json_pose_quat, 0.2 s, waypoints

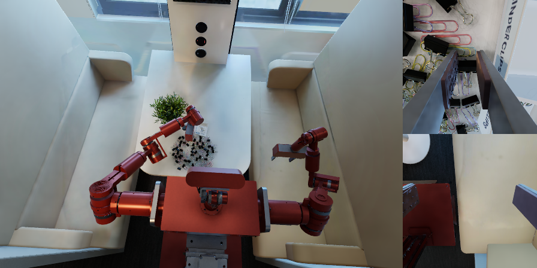R 331 -419 90, 4 0 -100, -2 -100 0, 94. L 483 106 16, 0 0 -100, 100 -10 0, 17. Camera -105 40 1201, 46 0 -89, 5 -100 2
{"right": {"position": [0.331, -0.419, 0.090], "rotation": [0.002, 1.000, -0.011, 0.022], "gripper": 0.094}, "left": {"position": [0.483, 0.106, 0.016], "rotation": [0.001, 0.740, 0.672, 0.001], "gripper": 0.017}}

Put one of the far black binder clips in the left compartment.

{"left": {"position": [0.483, 0.107, 0.020], "rotation": [0.001, 0.740, 0.672, 0.002], "gripper": 0.000}}
